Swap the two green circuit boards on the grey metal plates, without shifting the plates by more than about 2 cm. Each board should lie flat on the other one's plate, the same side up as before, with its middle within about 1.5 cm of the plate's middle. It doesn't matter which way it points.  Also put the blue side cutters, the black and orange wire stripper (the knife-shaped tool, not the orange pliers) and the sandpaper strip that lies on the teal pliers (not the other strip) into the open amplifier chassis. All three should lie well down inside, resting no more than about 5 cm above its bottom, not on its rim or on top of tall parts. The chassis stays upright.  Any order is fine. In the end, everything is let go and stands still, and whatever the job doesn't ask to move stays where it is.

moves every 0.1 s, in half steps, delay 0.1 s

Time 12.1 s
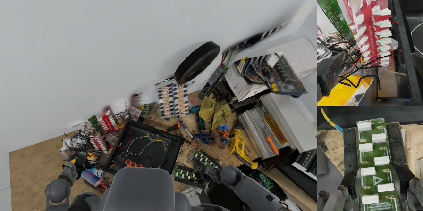C562 R553824306446583513527502596043e635707234 L419794332526559576594502467089e414754186

R513480515504504502490
R498496504
hold
hold
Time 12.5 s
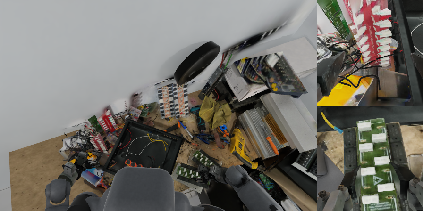C562 R557819307445582516529501596043e632713221 L419794332526559576594502467089e414754186

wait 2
R504478506
R510458510
R509432522
R507418526
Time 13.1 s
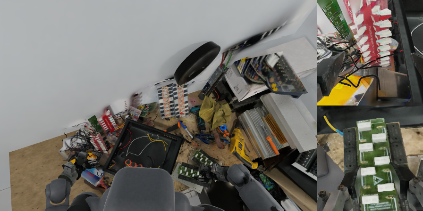C562 R558814308445582515529501596043e632714219 L419794332526559576594502467089e414754186

R492420532
R480430539504502500490
R462446538
R452458538
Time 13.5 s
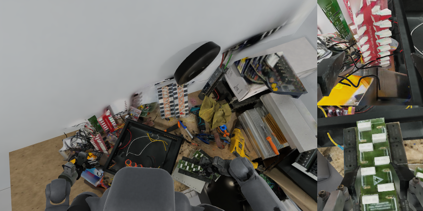C562 R556800314445582516530501595043e631714220 L419794332526559576594502467089e414754186

R444474535
R439484531
R437494527500498498490
R437498527
